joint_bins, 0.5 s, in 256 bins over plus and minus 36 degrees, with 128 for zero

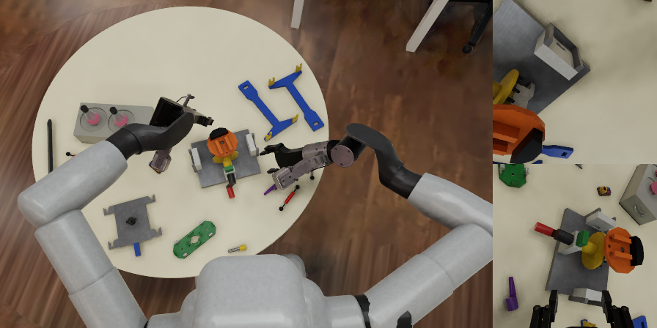R joints 82 63 -97 -107 21 -5 39, 416 -92 166, 20 70 -68, 79 30 54, 51. L joints -111 24 130 -77 56 -38 -10, 583 93 170, 42 -21 -88, 56 83 7, 46. Camera 63 -4 1176, 33 -2 -94, -11 -99 -2

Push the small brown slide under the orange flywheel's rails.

128 128 128 128 128 128 128 185 131 145 147 134 217 94 217 165
